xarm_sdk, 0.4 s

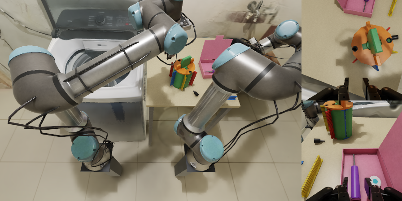R 470 -472 954, -3 71 -70, 100 4 -1, 36. L 410 -92 1081, 13 -7 -99, -95 -30 -11, 30. Camera -184 3 1611, 52 -1 -85, 0 -100 2
right.set_servo_cartesian([470.2, -471.7, 953.8, -179.6, -45.4, 92.2])
right.set_gripper_position(353)
left.set_servo_cartesian([409.7, -91.7, 1081.4, -173.8, -5.9, -73.0])
left.set_gripper_position(290)

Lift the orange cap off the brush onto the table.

right.set_servo_cartesian([470.2, -471.6, 953.9, -179.5, -45.4, 92.1])
right.set_gripper_position(349)
left.set_servo_cartesian([372.9, -150.1, 1105.3, -180.1, -10.0, -58.7])
left.set_gripper_position(295)
